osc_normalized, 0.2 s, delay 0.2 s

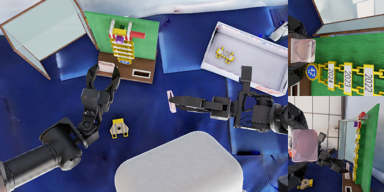R 292 -68 223, 32 93 -16, 0 -17 -99, 71. L 473 114 64, 89 -31 -34, -32 -95 1, 52. Camera 151 33 1132, 18 -3 -98, -15 -99 0

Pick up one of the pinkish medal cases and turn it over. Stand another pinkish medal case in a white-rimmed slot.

[0.000, 0.000, 0.000, 0.000, 0.000, 0.000, -0.30, 0.001, 0.000, -0.004, 0.000, 0.000, 0.000, 0.12]
